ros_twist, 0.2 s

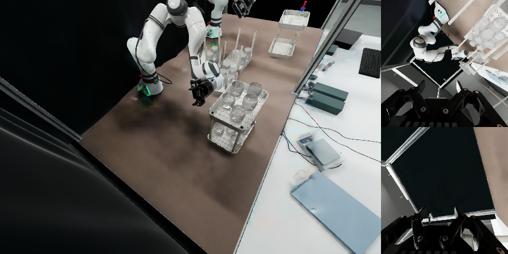R 500 -680 296, 2 -95 31, 37 -28 -88, 81. L 382 114 430, 3 -100 1, 71 2 -70, 88. Camera 854 -1148 861, -37 44 -82, 83 56 -7

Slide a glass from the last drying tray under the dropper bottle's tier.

right_twist: {linear: {x: -0.069, y: 0.009, z: 0.057}, angular: {x: 0.56, y: -1.05, z: -0.57}}
right_gripper: {position: 0.081}
left_twist: {linear: {x: -0.109, y: 0.209, z: -0.119}, angular: {x: -0.20, y: 1.04, z: -0.63}}
left_gripper: {position: 0.088}
